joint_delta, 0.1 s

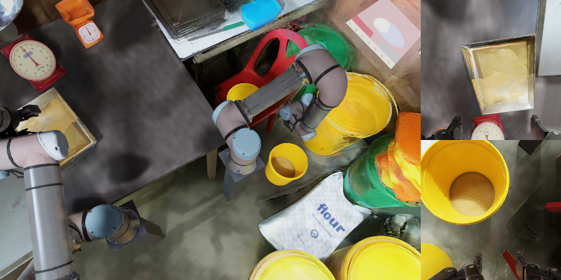R joints -2 -20 111 -176 -89 -42, 122 -782 446, 2 6 -100, 75 66 5, 45. L joints 73 -126 113 -104 -82 -16, 378 364 1209, 48 1 -88, -2 100 -1, 87. Camera -278 24 2023, 33 -19 -93, -49 -87 0

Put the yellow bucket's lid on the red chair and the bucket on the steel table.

R379578404545503339499
